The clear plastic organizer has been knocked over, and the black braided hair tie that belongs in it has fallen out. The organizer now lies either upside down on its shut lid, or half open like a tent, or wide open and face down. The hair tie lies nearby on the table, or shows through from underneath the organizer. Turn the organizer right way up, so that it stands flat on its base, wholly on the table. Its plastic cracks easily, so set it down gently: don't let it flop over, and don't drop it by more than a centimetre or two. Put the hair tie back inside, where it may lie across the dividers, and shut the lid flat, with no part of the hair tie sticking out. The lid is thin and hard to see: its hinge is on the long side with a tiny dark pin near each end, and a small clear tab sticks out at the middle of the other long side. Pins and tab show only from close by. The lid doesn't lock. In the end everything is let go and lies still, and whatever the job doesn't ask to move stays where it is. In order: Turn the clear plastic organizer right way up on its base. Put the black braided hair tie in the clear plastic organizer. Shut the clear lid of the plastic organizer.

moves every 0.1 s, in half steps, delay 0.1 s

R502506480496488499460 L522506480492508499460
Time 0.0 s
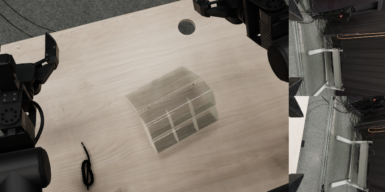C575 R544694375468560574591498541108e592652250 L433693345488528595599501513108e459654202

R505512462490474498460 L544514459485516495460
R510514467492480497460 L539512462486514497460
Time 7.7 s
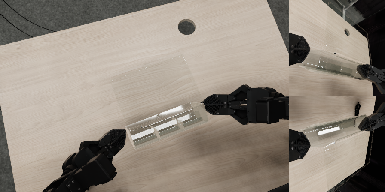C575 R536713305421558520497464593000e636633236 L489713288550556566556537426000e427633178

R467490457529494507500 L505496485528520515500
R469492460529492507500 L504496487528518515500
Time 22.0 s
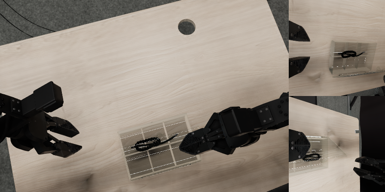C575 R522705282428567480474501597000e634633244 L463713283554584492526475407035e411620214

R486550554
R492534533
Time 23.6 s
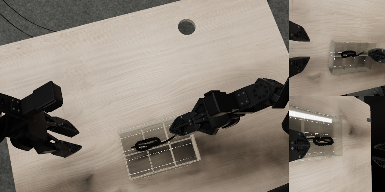C575 R519724292428566481474500597000e621642250 L463713283554584492526475407035e411620214

R502506500
R504506501
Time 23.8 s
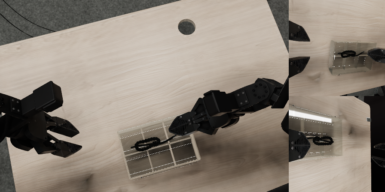C575 R518724292428566481474500597000e622642250 L463713283554584492526475407035e411620214

R504506499
R504506499
R504506499
R504506499
R504506499
R514484503
R526462505
R545452512500498500540
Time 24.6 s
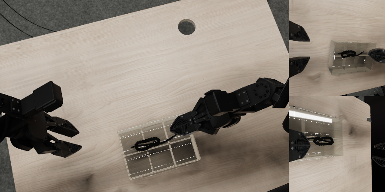C575 R521721293428567481475500597000e624640250 L463713283554584492526475407035e411620214

R558460515500498500540
R560468517500500500533
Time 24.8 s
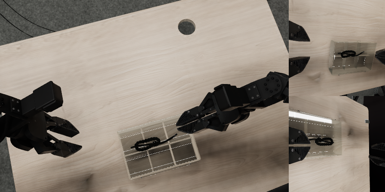C575 R525718294428567480474500596016e627638250 L463713283554584492526475407035e411620214

R535480508500500500515
R528486505
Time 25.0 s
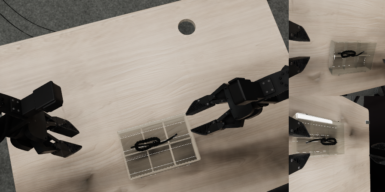C575 R531715296428567481474500597039e631635250 L463713283554584492526475407035e411620214

R530484503
R533484508
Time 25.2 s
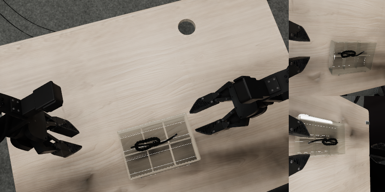C575 R533713296428567480474501597040e633633250 L463713283554584492526475407035e411620214

R525486507
R520488504
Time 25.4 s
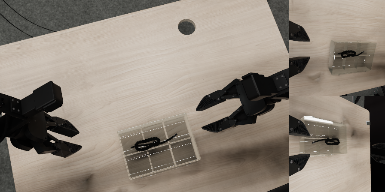C575 R536712297428567480474501597040e634632250 L463713283554584492526475407035e411620214

R516490503
R514490503
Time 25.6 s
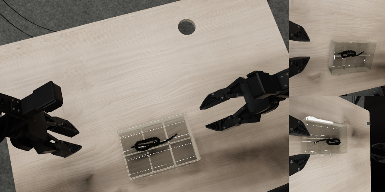C575 R538711298428567480474501597040e635631250 L463713283554584492526475407035e411620214

R512490502
R512492500
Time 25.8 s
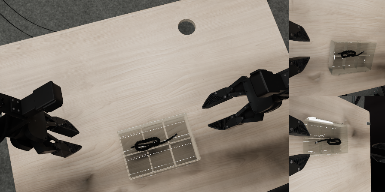C575 R539711298428567480474501597040e636630250 L463713283554584492526475407035e411620214

R512492500
R508494499
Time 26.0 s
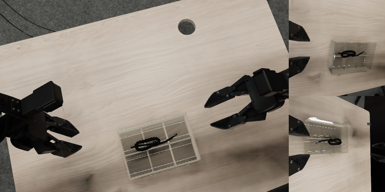C575 R540710298428567480474501597040e637629250 L463713283554584492526475407035e411620214

R502496500
R500496498
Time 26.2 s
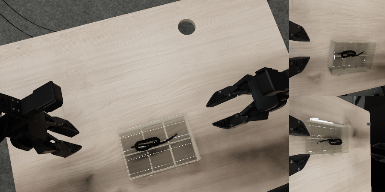C575 R541710298428567480474500597040e637629250 L463713283554584492526475407035e411620214

R500496498
hold
R498496498
hold
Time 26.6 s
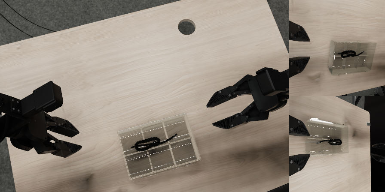C575 R541710298428567480474500597040e637629250 L463713283554584492526475407035e411620214

hold
hold
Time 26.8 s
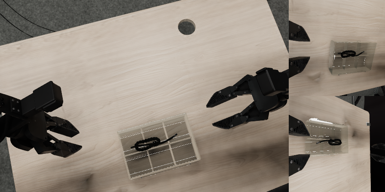C575 R541710298428567480474500597040e637629250 L463713283554584492526475407035e411620214

hold
hold
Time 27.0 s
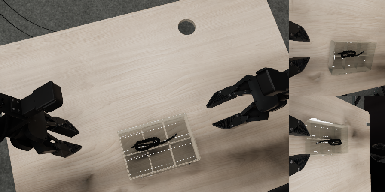C575 R541710298428567480474500596040e637629250 L463713283554584492526475407035e411620214

hold
hold
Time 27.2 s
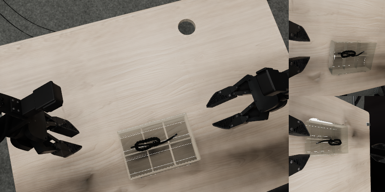C575 R541710298428567480474500596040e637629250 L463713283554584492526475407035e411620214

hold
hold
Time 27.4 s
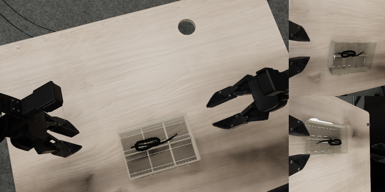C575 R541710298428567480474500596040e637629250 L463713283554584492526475407035e411620214

hold
hold
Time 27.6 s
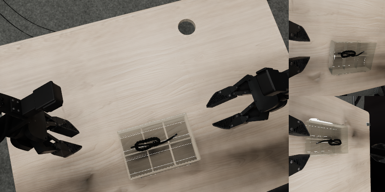C575 R541710298428567480474500596040e637629250 L463713283554584492526475407035e411620214

hold
hold
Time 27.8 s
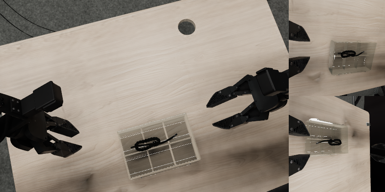C575 R541710298428567480474500596040e637629250 L463713283554584492526475407035e411620214

done
